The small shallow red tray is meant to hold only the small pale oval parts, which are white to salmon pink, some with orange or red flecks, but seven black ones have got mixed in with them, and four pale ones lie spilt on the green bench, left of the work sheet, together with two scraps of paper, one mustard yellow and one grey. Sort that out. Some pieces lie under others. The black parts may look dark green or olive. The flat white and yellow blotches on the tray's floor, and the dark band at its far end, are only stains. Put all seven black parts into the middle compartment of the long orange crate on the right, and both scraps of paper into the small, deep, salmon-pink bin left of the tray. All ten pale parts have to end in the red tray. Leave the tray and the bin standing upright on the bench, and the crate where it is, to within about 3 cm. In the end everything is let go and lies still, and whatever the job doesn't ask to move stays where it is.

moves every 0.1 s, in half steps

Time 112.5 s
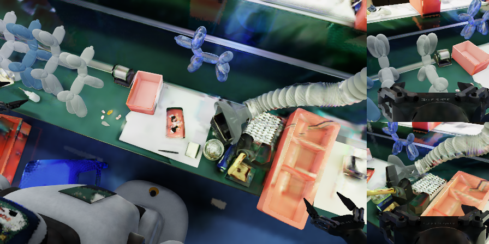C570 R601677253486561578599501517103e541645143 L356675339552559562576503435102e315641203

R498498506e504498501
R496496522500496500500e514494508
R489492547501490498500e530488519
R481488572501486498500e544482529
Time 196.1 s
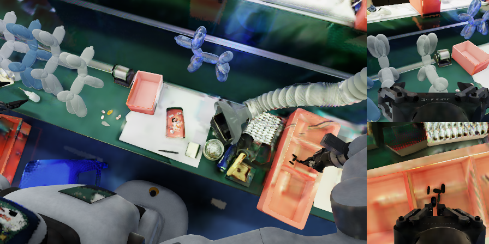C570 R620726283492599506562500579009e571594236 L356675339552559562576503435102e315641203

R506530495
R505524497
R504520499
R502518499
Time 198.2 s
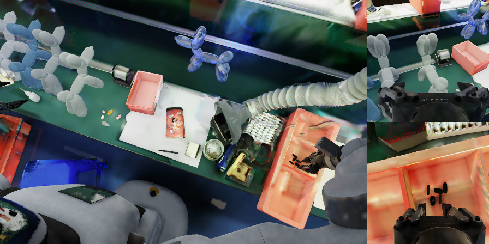C570 R620733282492599506562500578030e572599238 L356675339552559562576503435102e315641203

R500458500
R499440504
R493434502
R486432506
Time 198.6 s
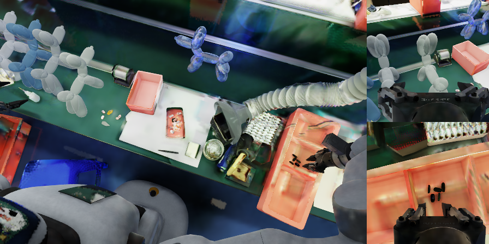C570 R620722282492599506562500578030e571592235 L356675339552559562576503435102e315641203

R478434510
R465438515500502500505
R458444515500504500505
R447456518502504501500
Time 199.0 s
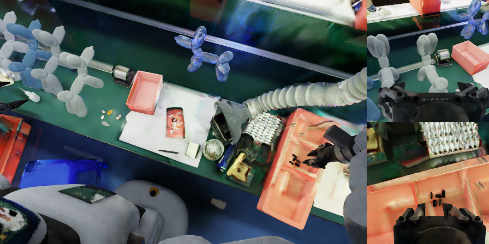C570 R613710285492599506564500577033e568582231 L356675339552559562576503435102e315641203

R440464520502506501500
R434474520501506502500
R433478522502506501500
R432486520500506500500
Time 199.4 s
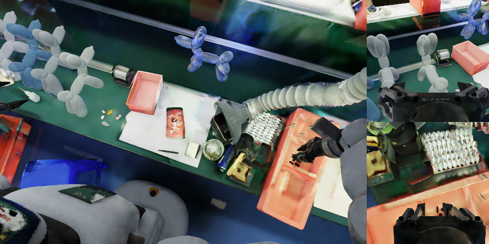C570 R601705289492599508568500573034e564575229 L356675339552559562576503435102e315641203

R427488521499504502500
R429490521501504502500
R431490524502506501500
R429492521500506500500
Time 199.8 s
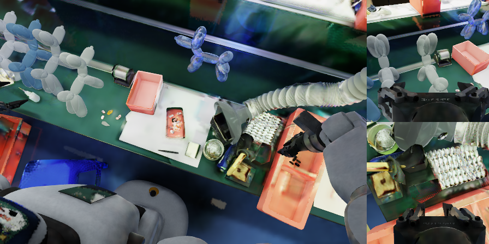C570 R588704293492599509572500570034e560570229 L356675339552559562576503435102e315641203

R429492521500504500500
R429492521502504501500
R429494521501504502500
R430496519499504502500
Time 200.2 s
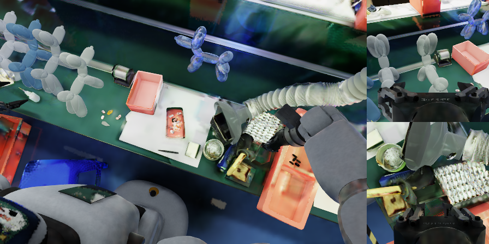C570 R576703297492599510574500567034e558567229 L356675339552559562576503435102e315641203

R432496520500506500500
R430496519502506501500
R430496517502504501500
R430496517500504500500
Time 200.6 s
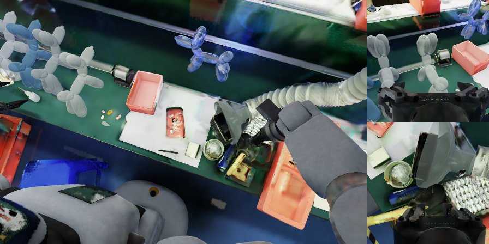C570 R561702302492599511578499563034e555564231 L356675339552559562576503435102e315641203

R430498519500504500500
R430498519500504500500
R429500515499504502500e467480534
R430502517499504502500e459476540
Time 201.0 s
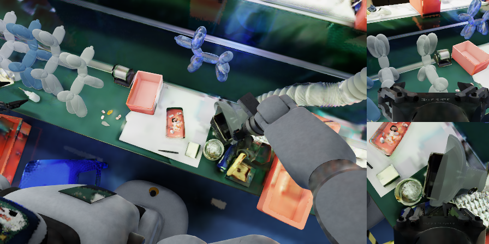C570 R548701306491599512580500559034e551562235 L356675339552559562576503435102e315641203

R435504515499504498500
R435506517498506499500
R430506517500504500500
R434510518500504500500e448482550
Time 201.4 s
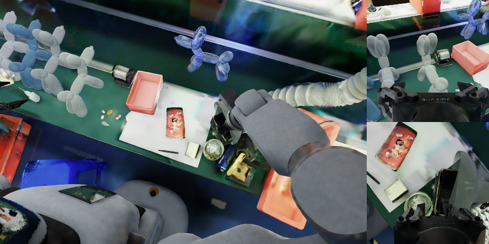C570 R533702311492599513584500555034e545560243 L356675339552559562576503435102e315641203

R432512518500504500500e438480557
R443516519499504498500
R438518520498504499500
R439520522500506500500
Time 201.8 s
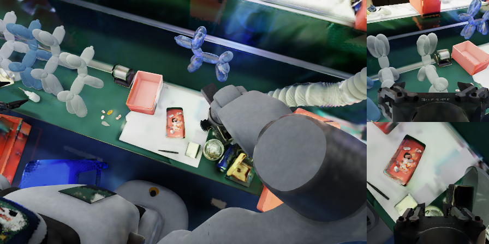C570 R520705316492599514586500551034e537559253 L356675339552559562576503435102e315641203

R439520524
R439522522500504500500e473514544
R442524527500506500500
R444526528500506500500
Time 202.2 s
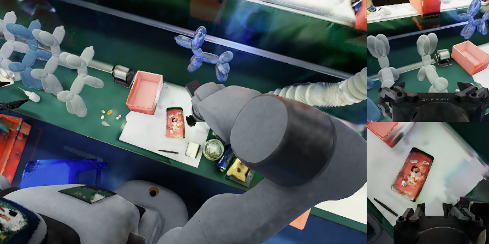C570 R510709320492599514588500547034e532561260 L356675339552559562576503435102e315641203

R444528529500504500500
R446528530500504500500e497536541
R448528529500504500500e506540537
R464518517
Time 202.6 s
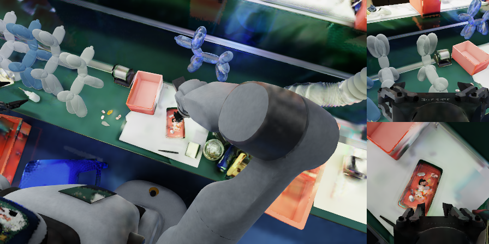C570 R499715326493599515590500544034e531568269 L356675339552559562576503435102e315641203

R473518513500504500500
R475520516
R473522513500502500500e513534520
R480516511e523534513
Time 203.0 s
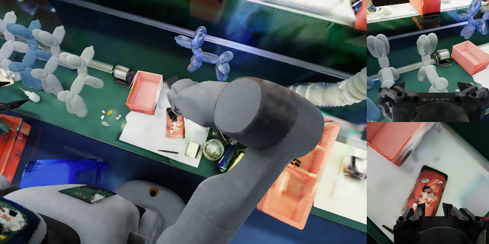C570 R493719330493599515591500542034e530573273 L356675339552559562576503435102e315641203

R483516508
R490514507500502500500
R494514505
R494512505e517522505
